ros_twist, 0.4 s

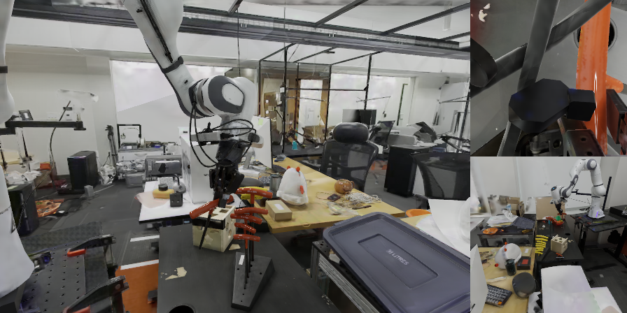R 467 -70 316, -35 -14 -92, -5 99 -14, 21. Camera 168 -567 562, 56 80 -20, 82 -58 0

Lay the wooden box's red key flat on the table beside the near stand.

twist: {linear: {x: -0.035, y: -0.182, z: -0.186}, angular: {x: 0.33, y: 0.09, z: -0.23}}
gripper: {position: 0.000}
